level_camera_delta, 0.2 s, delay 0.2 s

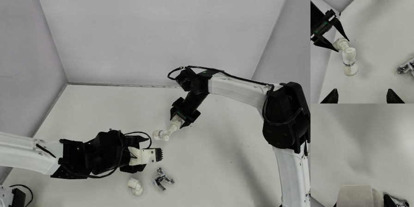R 100 562 521, -33 94 8, 75 31 -59, 48. L -19 523 360, 67 49 56, 10 70 -71, 61. Camera 682, 1 66 75, 100 -2 0

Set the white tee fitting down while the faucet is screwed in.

R497570545509475519458 L471552451456511562501
